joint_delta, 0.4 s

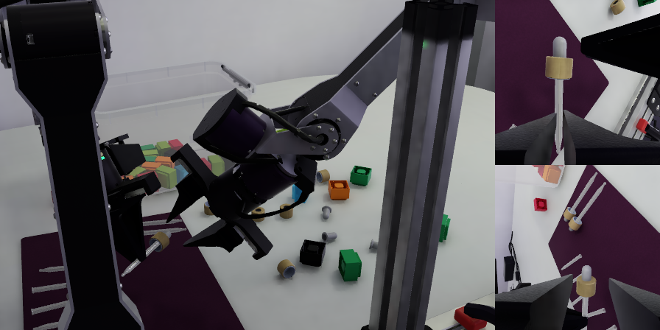R joints 66 112 65 0 22 109, 255 125 93, 59 43 -69, -53 -44 -73, 34. L joints -8 110 73 -74 20 48, 244 194 83, -39 -28 -88, -70 -52 48, 5. Camera -355 355 518, 79 -42 -46, -47 -88 0

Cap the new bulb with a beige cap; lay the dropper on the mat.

R444383438383435392493 L474509519521479310495
